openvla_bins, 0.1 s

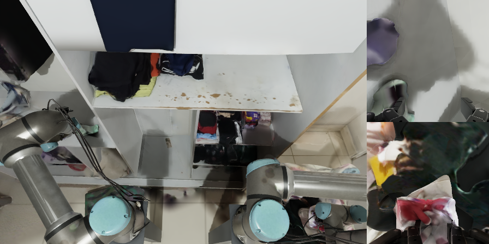R 776 565 1215, -1 51 86, -95 -28 15, 39. L -725 -32 1387, 21 -18 96, 24 -94 -23, 88. Camera 842, 0 -51 -86

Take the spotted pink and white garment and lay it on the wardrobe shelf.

128 126 124 128 128 128 0 128 128 128 128 128 128 255
